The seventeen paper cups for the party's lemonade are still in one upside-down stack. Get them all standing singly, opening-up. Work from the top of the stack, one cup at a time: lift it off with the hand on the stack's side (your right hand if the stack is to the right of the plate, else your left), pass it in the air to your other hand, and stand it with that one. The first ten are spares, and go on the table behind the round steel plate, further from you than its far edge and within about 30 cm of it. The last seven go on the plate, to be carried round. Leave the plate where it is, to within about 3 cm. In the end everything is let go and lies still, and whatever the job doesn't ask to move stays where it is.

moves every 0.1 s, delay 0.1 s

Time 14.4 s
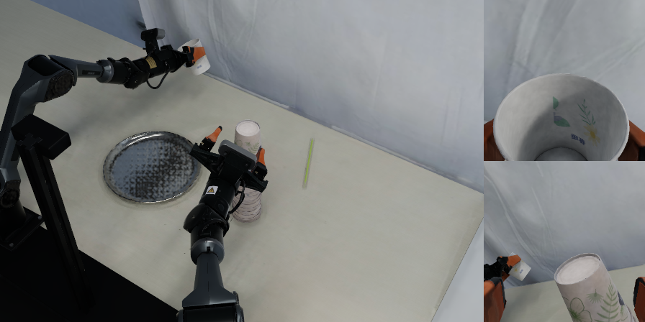C546 R499727476526504596588539475092 L466761601569521569569451446071

R501513498494498488500 L501506503507500513490
R501512499494498488500 L501505501507500513490
R501511500493498487500 L502505501507500514490
R501510500494499491500 L503504500506500512490
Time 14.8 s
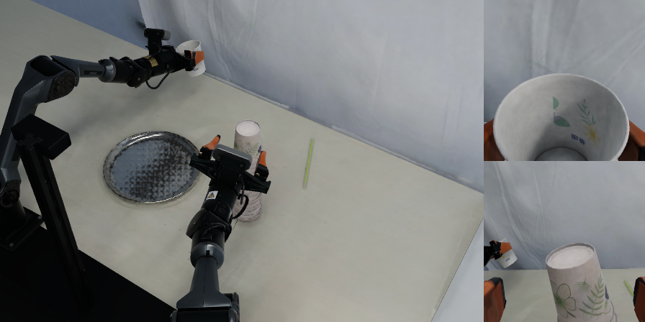C546 R499730476524506597594522475092 L464764603564527572577471443071

R501511500493499489500 L504504498507500513490
R502512500493499487500 L504505498508500515490
R502512500493499487500 L504506497509501515490
R501512500493499489500 L504506496507501513490
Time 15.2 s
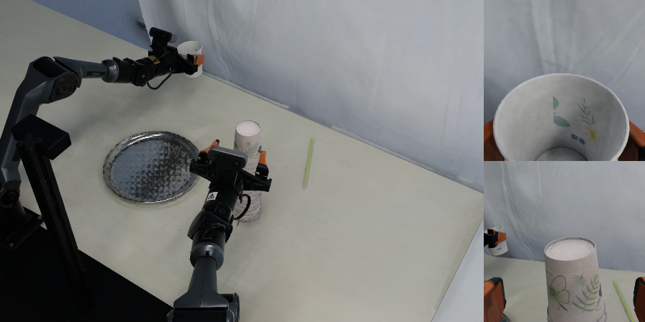C546 R499732476523508597597509476092 L464766604559531575580490441071

R501509500495500493500 L504504496504500507490
R502508500496500497500 L504501496
R502507500 L504498496
R501506500 L504497496
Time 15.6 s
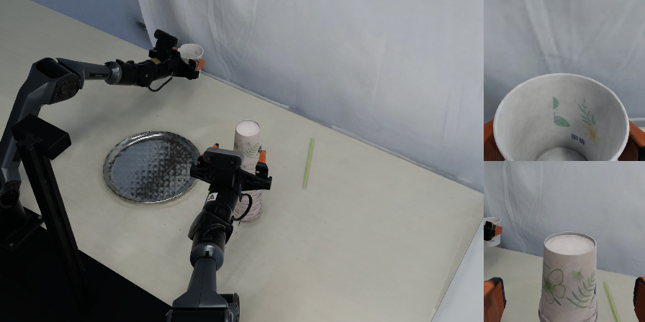C546 R499733475523509597597499477092 L464768604556533576580502440071

R502505500 L504497496
R502505500 L504496497
R502504500 L502497498
R501503500 L501497499
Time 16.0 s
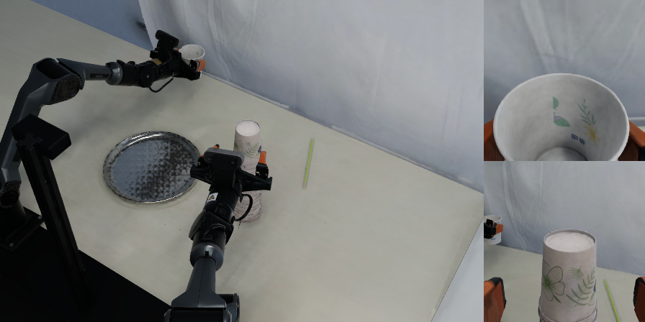C546 R499733475523510597597499477092 L465768603556533576580502440071

R500502500 L500497500
L500497500
L499497500
L500497500
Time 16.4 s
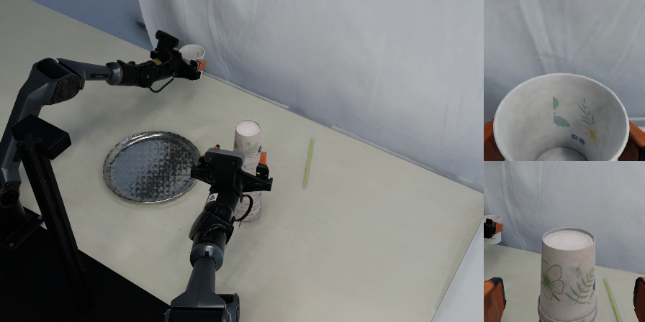C546 R499734475523511597597500477092 L465768603556533576580501440071

hold
hold
hold
hold
